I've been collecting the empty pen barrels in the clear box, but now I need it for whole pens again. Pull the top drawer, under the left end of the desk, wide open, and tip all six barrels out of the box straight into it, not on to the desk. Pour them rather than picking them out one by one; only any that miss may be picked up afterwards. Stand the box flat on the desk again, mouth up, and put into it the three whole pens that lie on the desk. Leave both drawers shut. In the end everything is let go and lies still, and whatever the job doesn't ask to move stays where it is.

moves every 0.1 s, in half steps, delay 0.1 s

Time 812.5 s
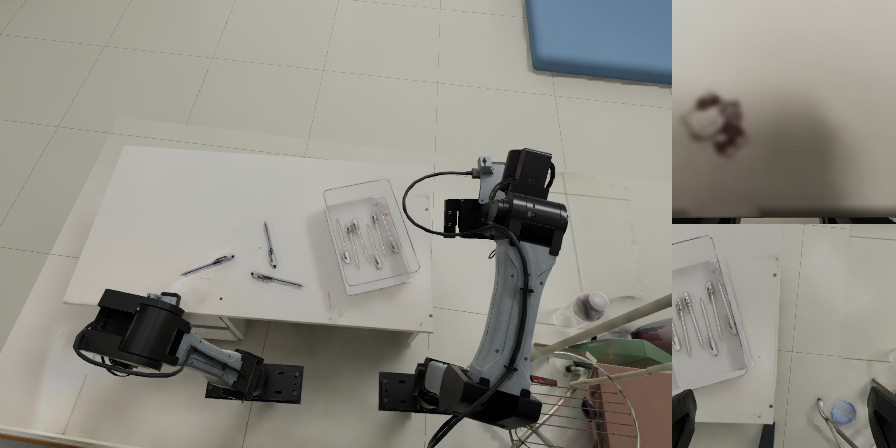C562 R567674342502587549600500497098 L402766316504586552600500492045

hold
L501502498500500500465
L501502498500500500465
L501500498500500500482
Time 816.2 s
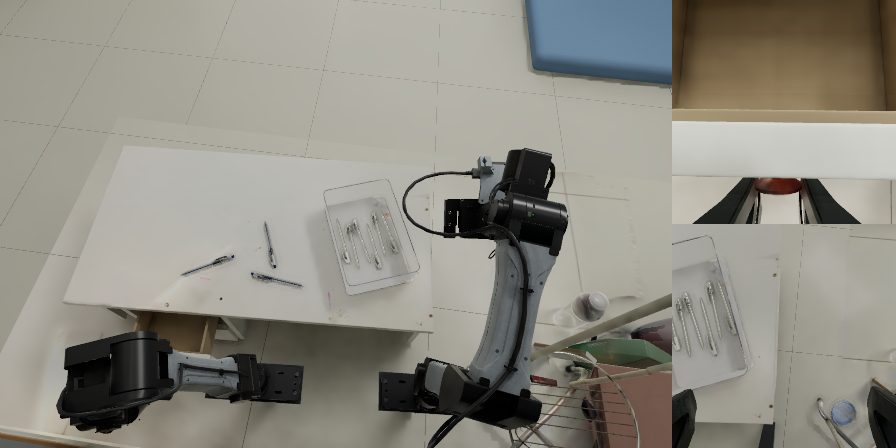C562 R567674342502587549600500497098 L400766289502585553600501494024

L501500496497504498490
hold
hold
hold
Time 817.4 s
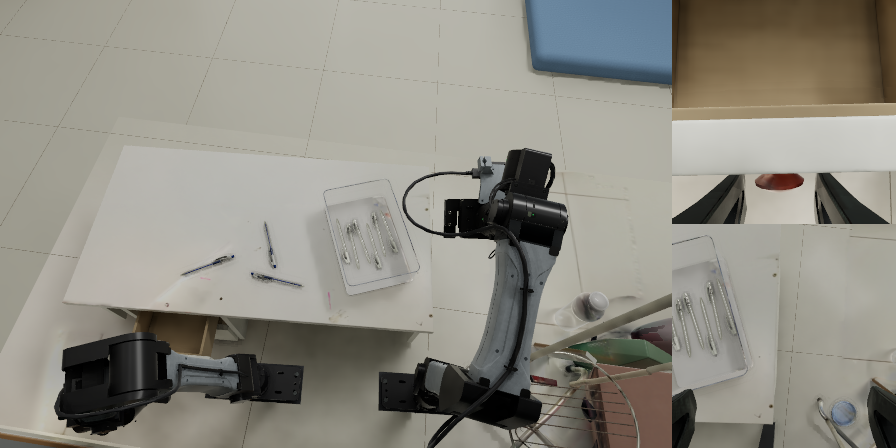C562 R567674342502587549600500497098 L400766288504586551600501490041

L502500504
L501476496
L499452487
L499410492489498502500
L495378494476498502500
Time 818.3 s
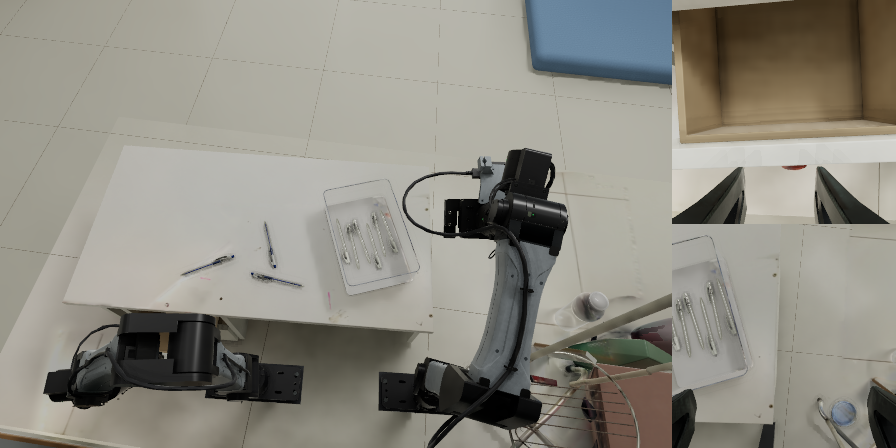C562 R567674342502587549600500497098 L399747294502593537599504486041

L508502550465482497500
L501506560466484502500
L490532545470486508500
L479558519472482511500
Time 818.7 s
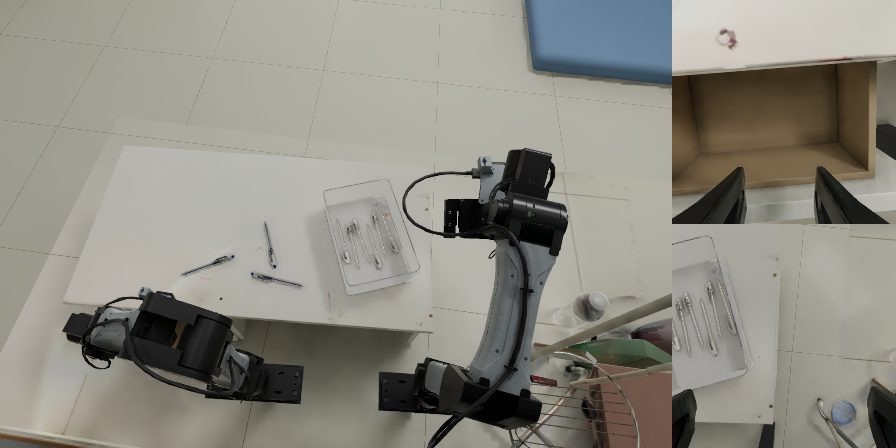C562 R567674342502587549600500497098 L404748305507597522599497485041

L474556501480484510500
L479550482481488509500
L472536470483492513500
L472524450481494513500
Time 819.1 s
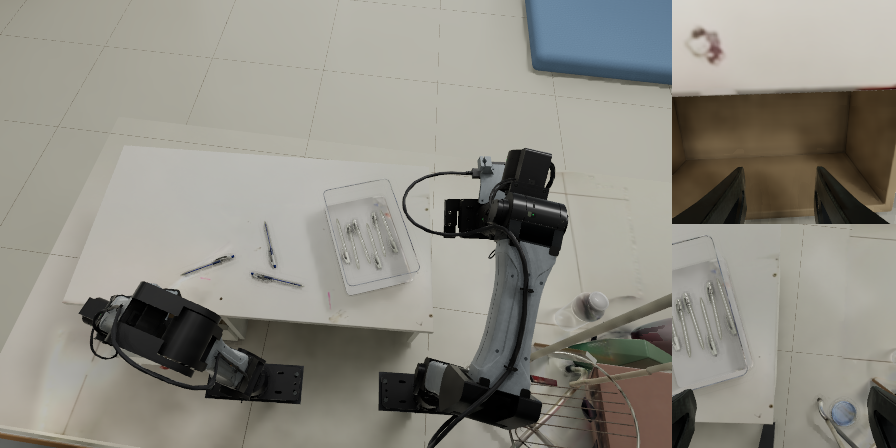C562 R567674342502587549600500497098 L404756305505599511599496490041

L478514432478496509500
L477504413478498509500
L480502406477502508500
L484500397472504507500
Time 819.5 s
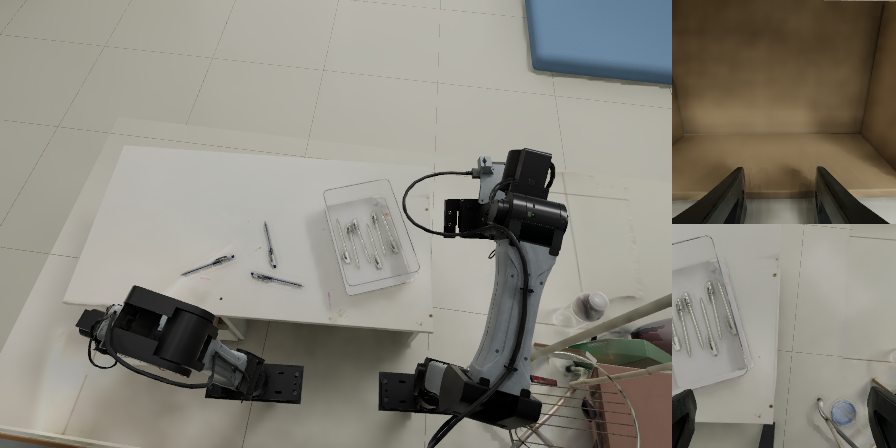C562 R568674342502587549600500497098 L402758297503600505600497493041

L485500385467502508500
L486498381465504507500
L487496379465504507500
L487494379465504507500
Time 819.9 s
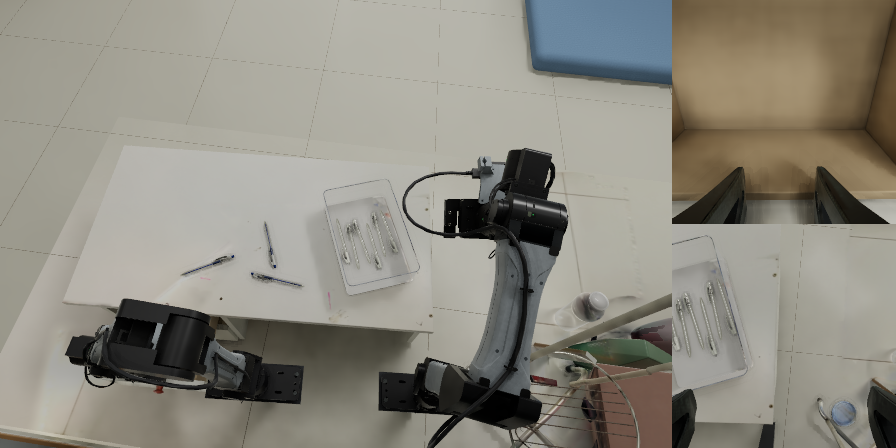C562 R568674342502587549600500497098 L400759284502600497600498494041

L488494385468504506500
L488492395471504506500
L489492407474504505500
L491494431476504505500
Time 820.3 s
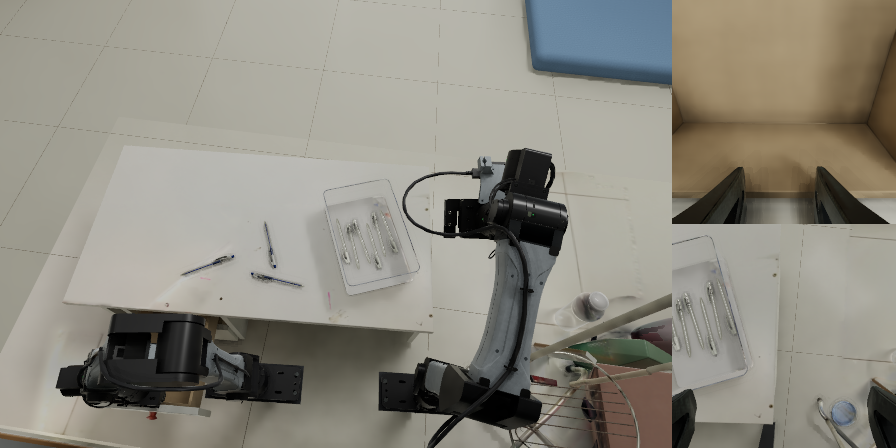C562 R568674342502587549600500497098 L399759270501599489600499494041

L491494441479504505500
L490494446482504504500
L491494444484502505500
L490494446482500504500
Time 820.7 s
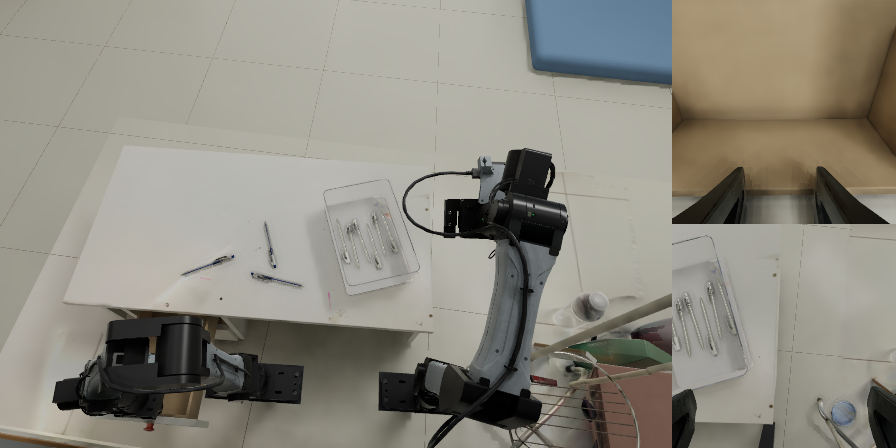C562 R568674342502587549600500497098 L399758265500599485600499492041

L491494448482500504500
L490494453483500503500
L490494453485498504500
L490494453485498504500
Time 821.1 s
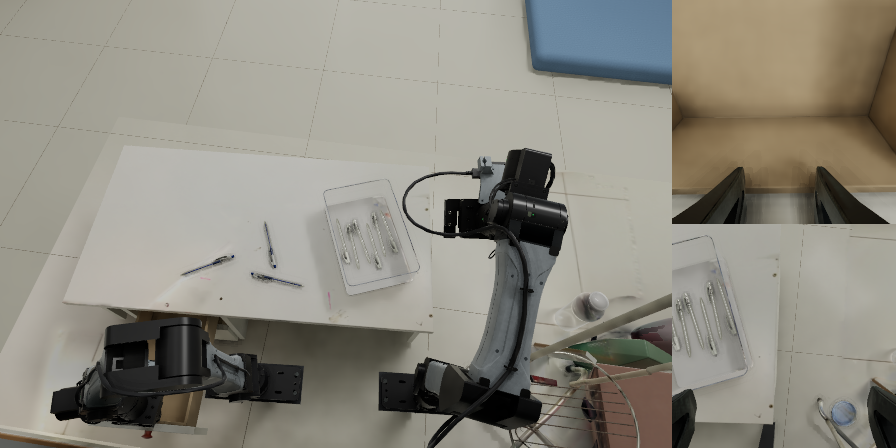C562 R568674342502587549600500497098 L399758261499599484600499491041

L490494456485498504500
L490494463486500502500
L491496468486500502500
L491496471486500502500
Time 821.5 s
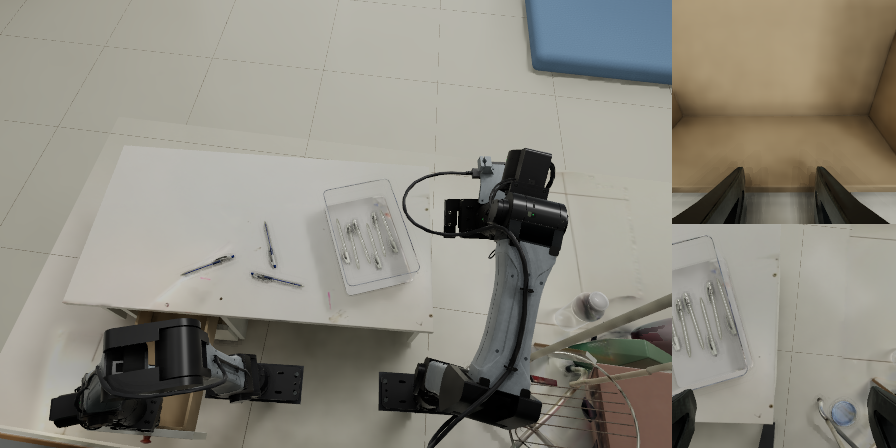C562 R568674342502587549600500497098 L398758259499598483600500492041

L491496471486498502500
L491494471486498502500
L491496476489498502500
L491496481492498501500
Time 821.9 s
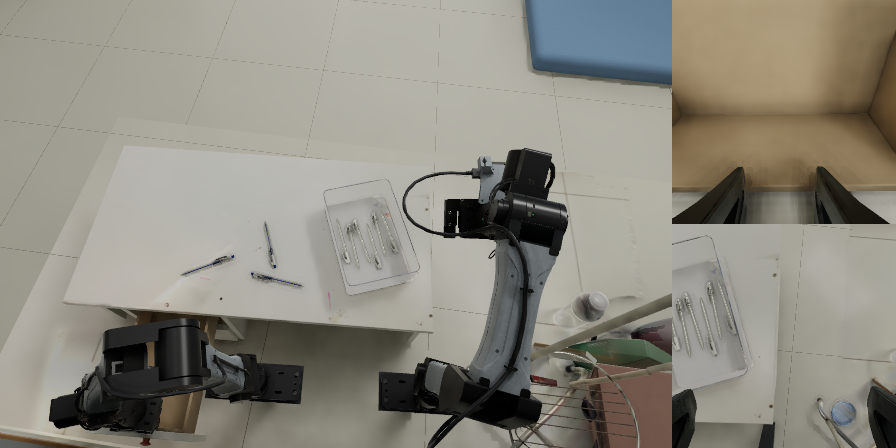C562 R568674342502587549600500497098 L398758257499598480600499492041

L491496488
L494496495
L496498499
L495500506
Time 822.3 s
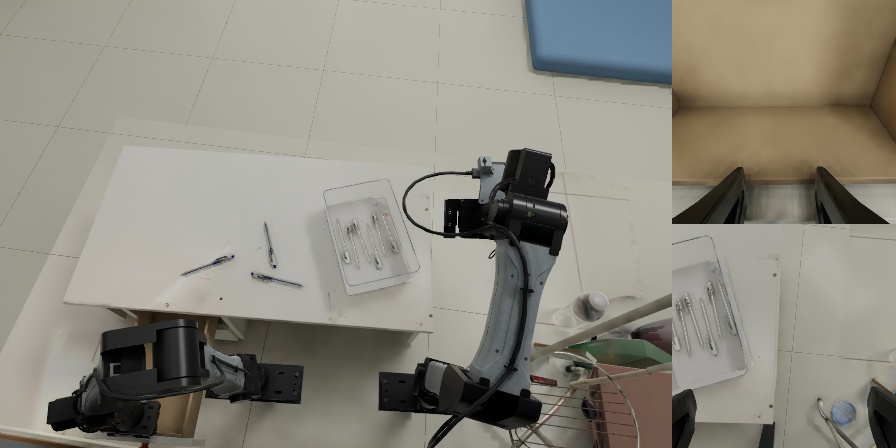C562 R568674342502587549600500497098 L398758255499597476600499492041

L497500508
L497500508
L498500506
L498500506
L498500506
L498500506
L499500504
hold
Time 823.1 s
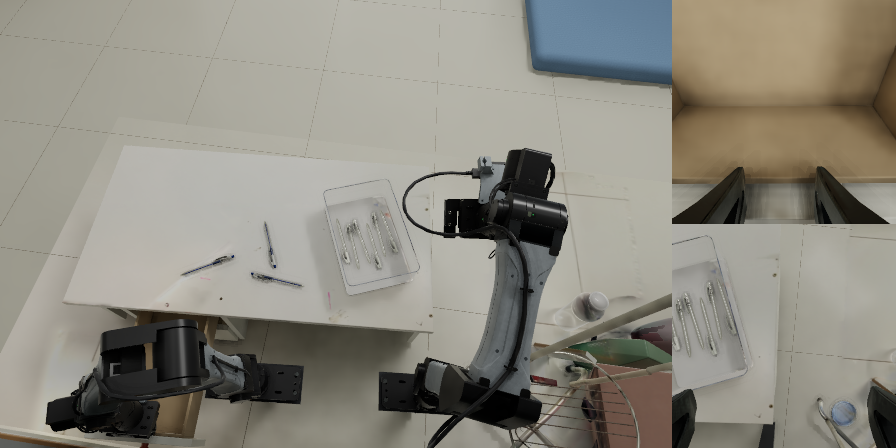C562 R568674342502587549600500497098 L397758255499597476600500492041

L502500504
L502500504
L502500504
L502500504
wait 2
L503472510506502499500
L504442518510502500500
L508408540514504498500
L515388563519508494500
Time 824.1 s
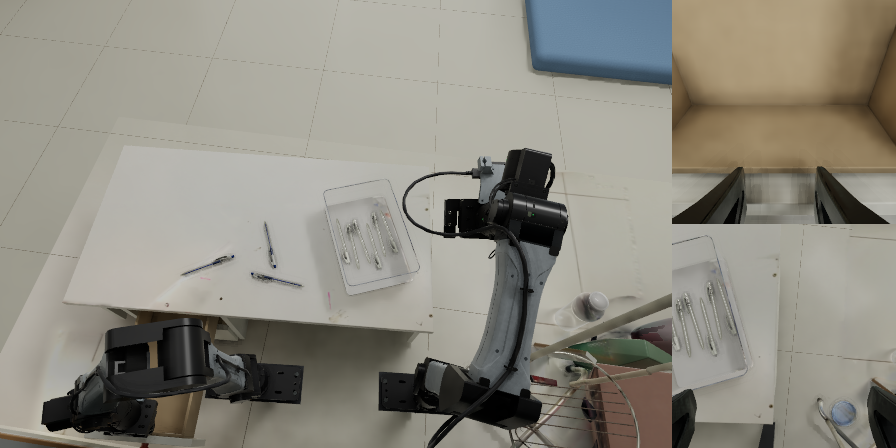C562 R568674342502587549600500497098 L397753256498598478600501493041

L530412584519512487500
L547442592517512480500
L556466593515512476500
L545480563510506480500
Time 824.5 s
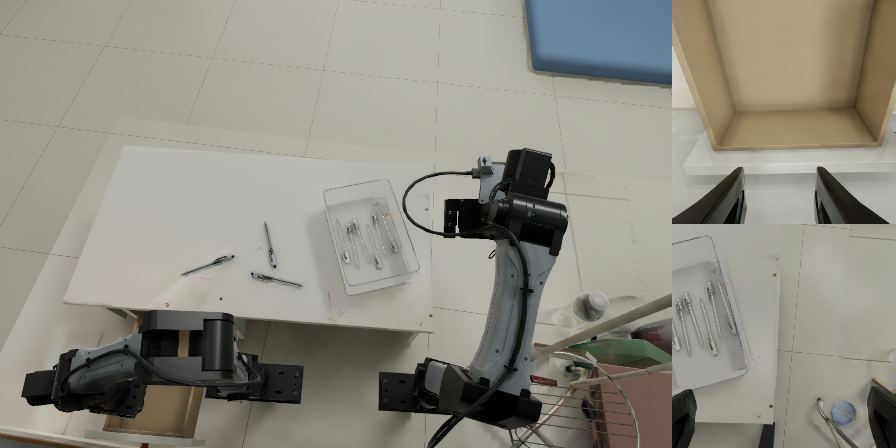C562 R568674342502587549600500497098 L396739268497599486599501485041

L535474560508506486500
L530470564508506489500
L529464579510510490500
L523472559509508492500
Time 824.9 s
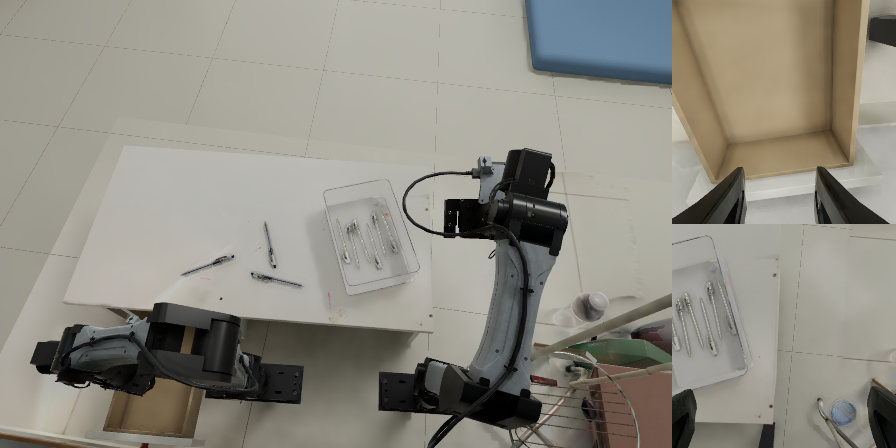C562 R568674342502587549600500497098 L401736279504599490597494478041

L527472557508506489500
L531470562508508489500
L532464578509512487500
L526474559508508489500
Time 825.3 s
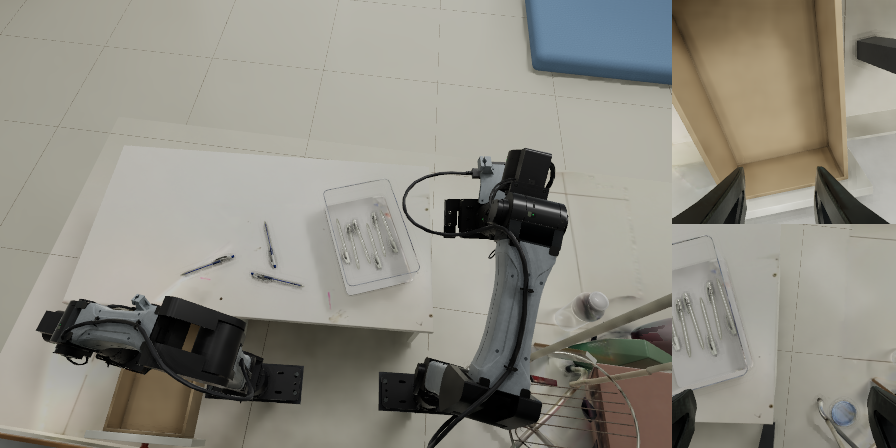C562 R568674342502587549600500497098 L403731289506600494595492471041

L530476557507506488500
L535478560506506485500
L539474576507512483500
L532482558508508486500
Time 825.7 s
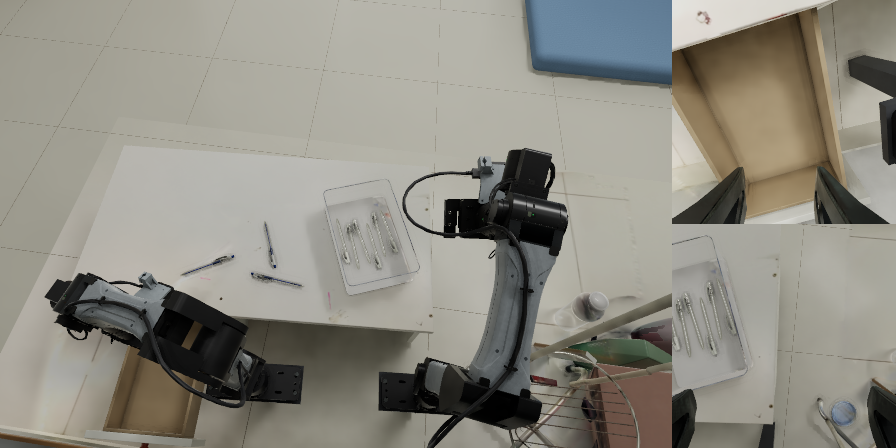C562 R568674342502587549600500497098 L406727300509600497593491464041

L535484553506506485500
L540484557506506485500
L543478574507512483500
L535484558508508486500
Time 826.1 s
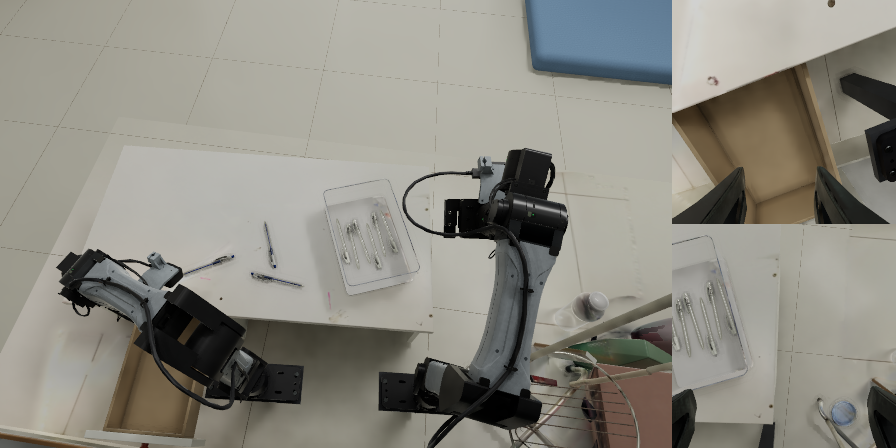C562 R568674342502587549600500497098 L410724311513599500590488458041

L537486554508506486500
L545486558506508485500
L550482571507512483500
L540486557508510486500
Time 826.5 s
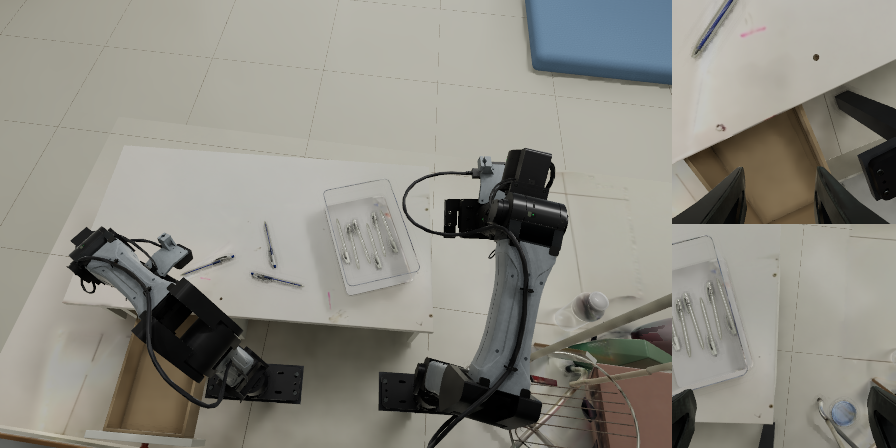C562 R568674342502587549600500497098 L415721321518598503586486451041

L542488551508506486500
L547488554506508485500
L555486570509512484500
L544490555508510486500
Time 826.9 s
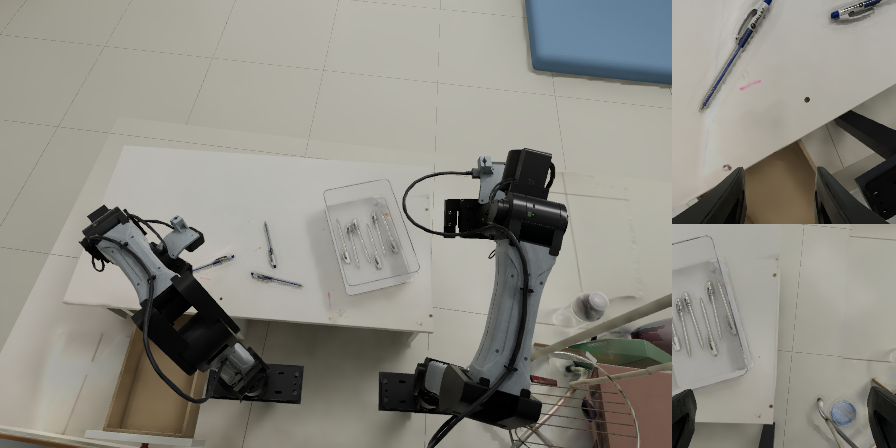C562 R568674342502587549600500497098 L421719330522597506582485445041

L545492550508508486500
L549492556508508486500
L556490569509512484500
L547492554508510486500
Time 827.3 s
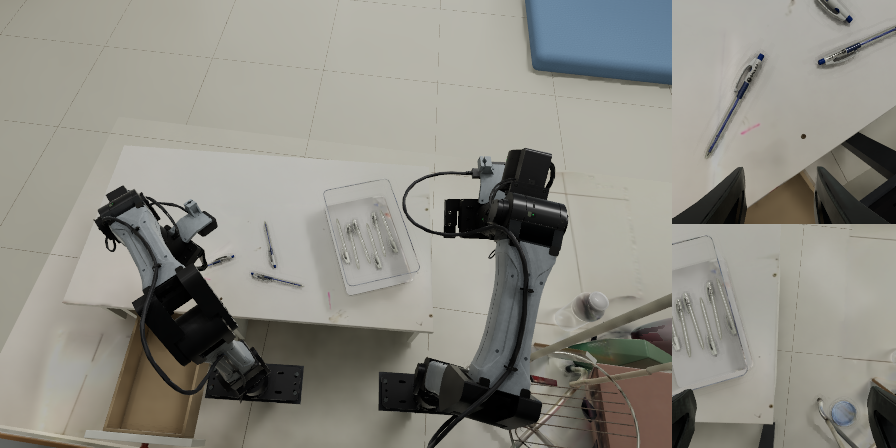C562 R568674342502587549600500497098 L428717340527596508577483439041

L547494552508508486500
L551494555509508487500
L559494568512512487500
L547496557511510488500
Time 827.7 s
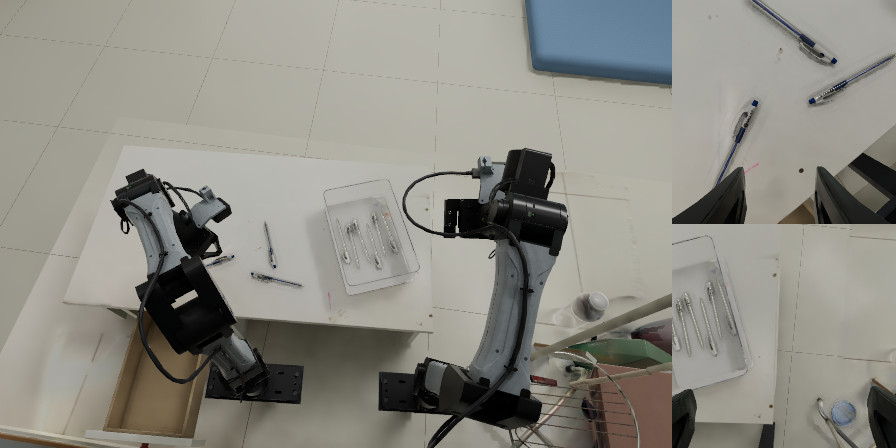C562 R568674342502587549600500497098 L435716348533594510572482433041

L547496557511508488500
L551496559512508487500
L561496569513512485500
L550498557511510488500
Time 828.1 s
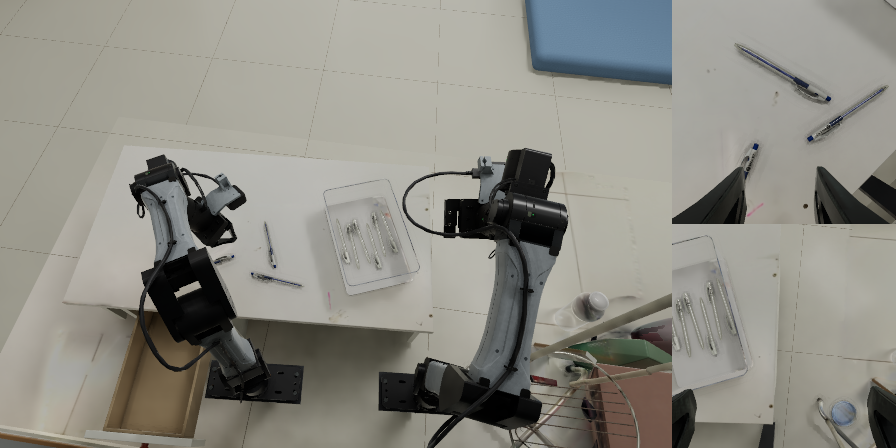C562 R568674342502587549600500497098 L443716356538592512567482428041

L551498555511508488500
L557498557512510487500
L565496567513512485500
L554498555512510487500
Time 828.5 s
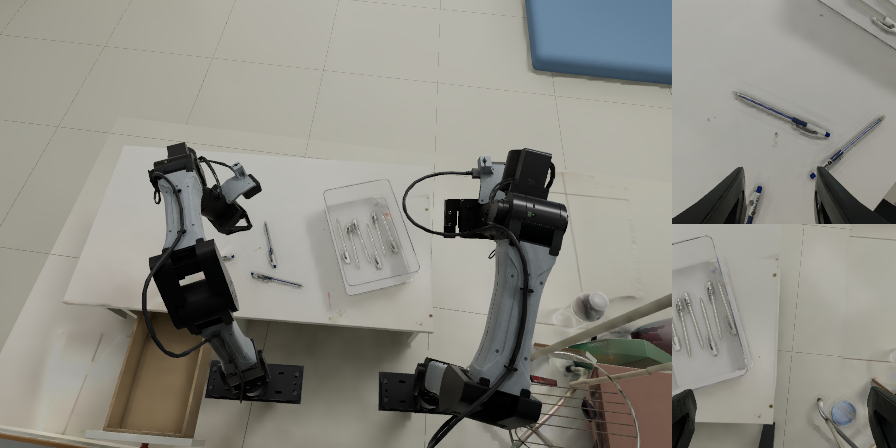C562 R568674342502587549600500497098 L452716364543590513562482423041

L555498553512510487500
L561498552512510487500
L570498564515512486500
L558500550511510488500
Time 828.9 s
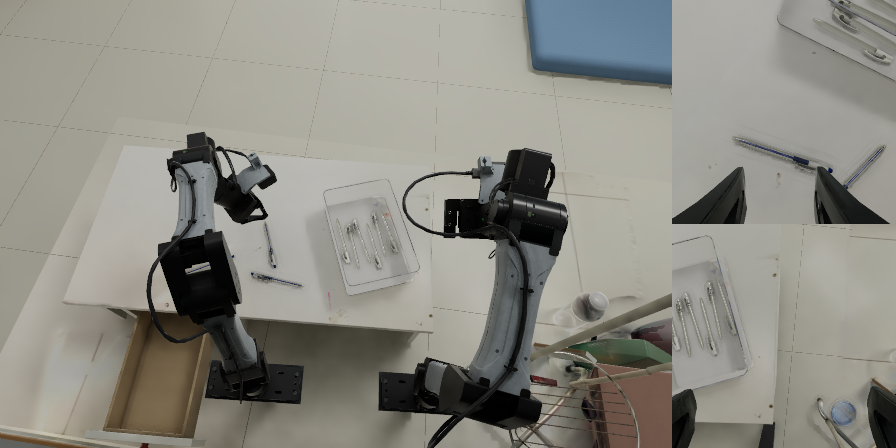C562 R568674342502587549600500497098 L461715371548587514556483419041

L561500549512510487500
L565500550512510487500
L576502556515514486500
L563502546512512487500
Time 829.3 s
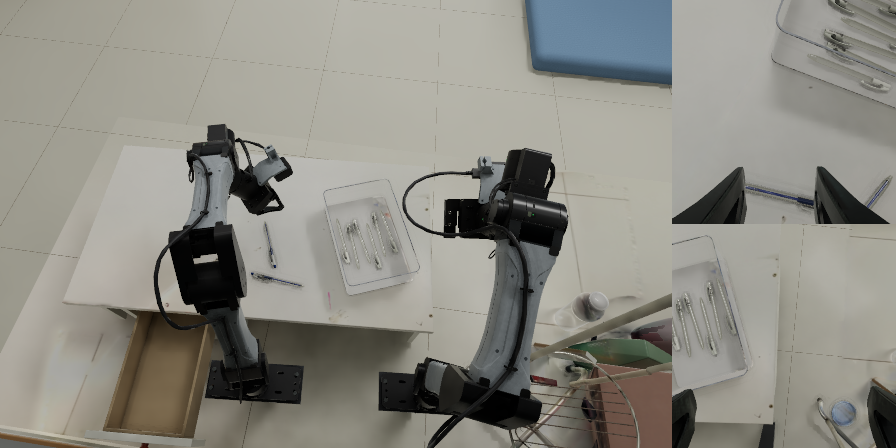C562 R568674342502587549600500497098 L470716377552584515550484415041

L564502545512512487500
L568502545512510487500
L579504551515512486500
L566504539514510488500
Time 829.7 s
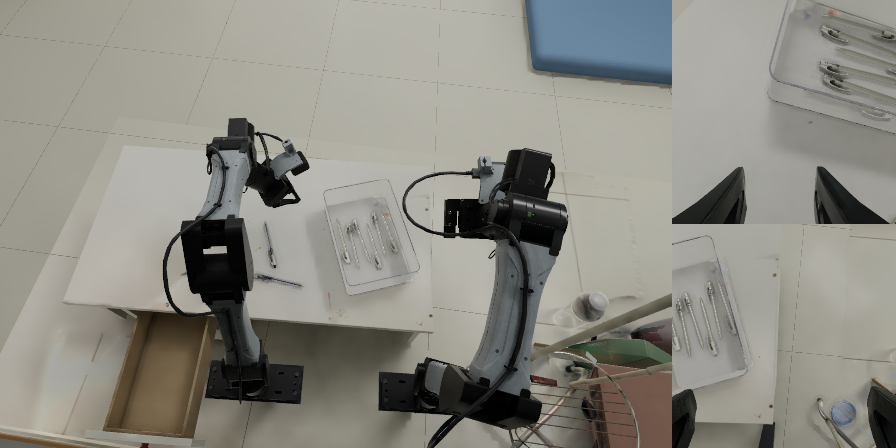C562 R568674342502587549600500497098 L480717383557581515544485412041

L569504538512512487500
L573504539515512486500
L584508544515512486500
L568506535512510487500
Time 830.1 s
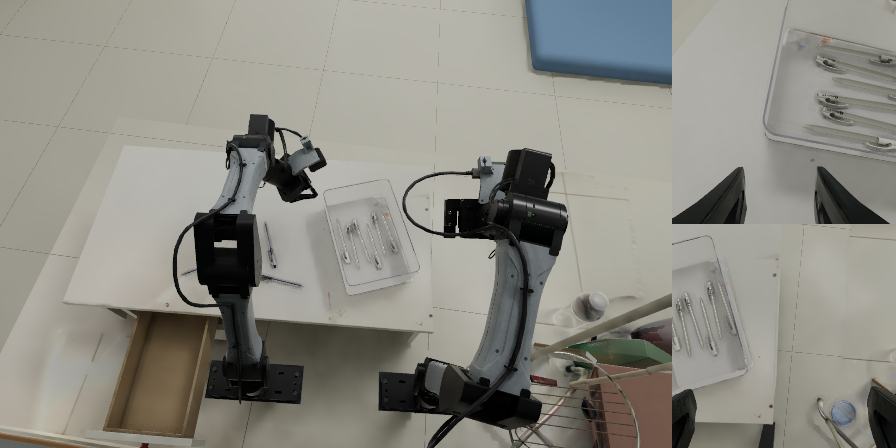C562 R568674342502587549600500497098 L491718387561578515538488408041

L573504536512512487500
L572500538515512486500
L572502540515510486500
L570504534514510488500
